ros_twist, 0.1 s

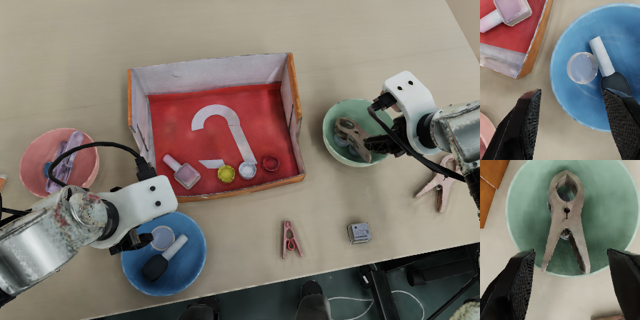R 355 -261 99, 40 24 -88, 42 -91 -5, 53. L 252 125 115, 21 -27 -94, -95 -30 -13, 46. Camera 90 3 665, 41 -4 -91, -11 -99 0

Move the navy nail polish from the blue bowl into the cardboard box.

right_twist: {linear: {x: 0.000, y: 0.000, z: 0.000}, angular: {x: 0.00, y: 0.00, z: 0.00}}
right_gripper: {position: 0.054}
left_twist: {linear: {x: -0.120, y: 0.044, z: -0.018}, angular: {x: -0.20, y: 0.05, z: 0.84}}
left_gripper: {position: 0.047}
